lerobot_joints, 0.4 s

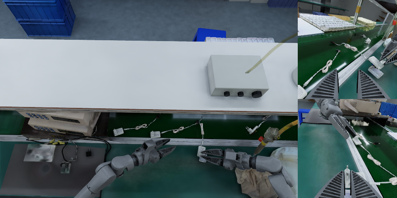R joints -104 -66 35 -107 36 10 64, 342 -243 92, 25 80 -55, 97 -21 12, 13. L joints 65 43 14 -143 -49 46 -6, 393 -63 102, 46 -78 -42, -77 -59 24, 44. Camera 67 43 1278, 46 2 -89, 3 -100 0
{"right_j1.pos": -103.9, "right_j2.pos": -66.5, "right_j3.pos": 35.3, "right_j4.pos": -106.9, "right_j5.pos": 35.7, "right_j6.pos": 9.9, "right_j7.pos": 64.2, "right_grip.pos": 11, "left_j1.pos": 64.7, "left_j2.pos": 42.6, "left_j3.pos": 14.2, "left_j4.pos": -143.1, "left_j5.pos": -48.8, "left_j6.pos": 46.4, "left_j7.pos": -6.4, "left_grip.pos": 37}

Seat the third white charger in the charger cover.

{"right_j1.pos": -107.1, "right_j2.pos": -67.3, "right_j3.pos": 35.8, "right_j4.pos": -104.2, "right_j5.pos": 36.3, "right_j6.pos": 14.2, "right_j7.pos": 63.8, "right_grip.pos": 0, "left_j1.pos": 63.4, "left_j2.pos": 46.9, "left_j3.pos": 16.4, "left_j4.pos": -145.2, "left_j5.pos": -43.3, "left_j6.pos": 45.1, "left_j7.pos": -7.2, "left_grip.pos": 39}
